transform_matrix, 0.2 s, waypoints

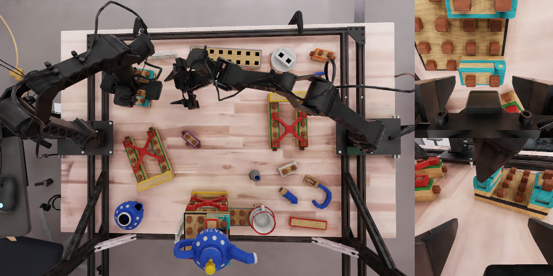R 164 179 43, -23 88 -42, 97 25 -1, 79. L 142 288 62, -34 6 -94, -17 -99 1, 75. Camera -2 8 850, 0 5 -100, 0 -100 -5
right matrix: -0.097 0.967 -0.235 0.164 0.410 0.253 0.876 0.179 0.907 -0.012 -0.421 0.043; gripper: 0.079
left matrix: 0.923 -0.171 -0.345 0.142 -0.162 -0.985 0.055 0.288 -0.349 0.005 -0.937 0.062; gripper: 0.075

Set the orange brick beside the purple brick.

right matrix: -0.095 0.968 -0.234 0.164 0.411 0.252 0.876 0.179 0.907 -0.013 -0.422 0.043; gripper: 0.080
left matrix: 0.922 -0.176 -0.344 0.145 -0.166 -0.984 0.058 0.288 -0.349 0.004 -0.937 0.085; gripper: 0.076
